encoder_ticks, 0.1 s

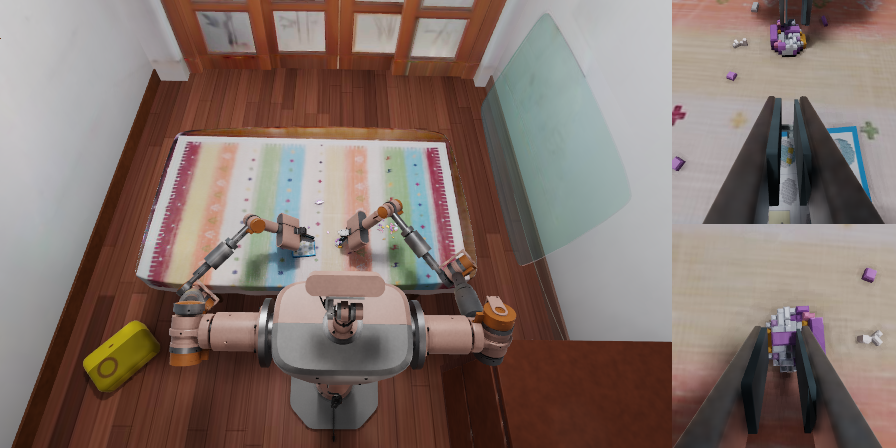R joints 145 -86 -138 -59 65 81 -57, 480 -17 33, -3 51 -86, 100 7 1, 15. L joints -111 -71 133 -95 -64 62 50, 478 118 59, 6 -76 -65, -100 -7 0, 6. Camera -184 26 1425, 48 -1 -88, 1 -100 2
3695,1072,483,1378,2787,2971,1396,15,785,1242,3557,965,1317,2758,2621,6

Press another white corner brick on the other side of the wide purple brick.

3699,1074,486,1369,2788,2980,1404,21,785,1242,3557,965,1317,2758,2621,1
